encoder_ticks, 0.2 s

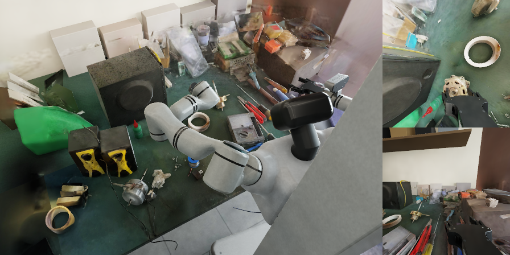R joints -9 121 -56 -105 -102 -61 118, 426 -315 159, 92 29 -25, 30 -95 2, 64. L joints -59 -80 133 89 133 91 -187, 442 268 69, 38 31 -87, -72 -48 -49, 64. Camera -313 430 1015, 59 -20 -78, -32 -95 0
1948,3420,1415,856,886,1354,3389,64,1372,1136,3565,3058,3556,3078,-79,64

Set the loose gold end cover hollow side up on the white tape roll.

1948,3420,1415,856,886,1354,3389,64,1370,1135,3565,3053,3552,3078,-72,25
